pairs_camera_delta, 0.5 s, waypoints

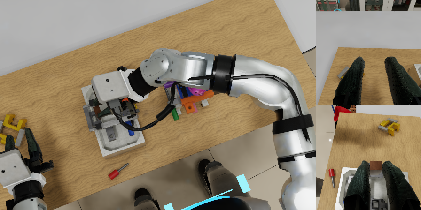R -114 6 779, -75 44 50, -39 -90 21, 15. L -266 64 757, -34 -77 53, 93 -35 9, 25. Camera 951, 0 -26 -97

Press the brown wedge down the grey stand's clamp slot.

R: position x=-11 y=-2 z=+11 rotation rx=-2.4 ry=+0.6 rz=+3.3 grip=-15 | L: position x=+0 y=+0 z=+0 rotation rx=-0.1 ry=-0.2 rz=+0.0 grip=+1
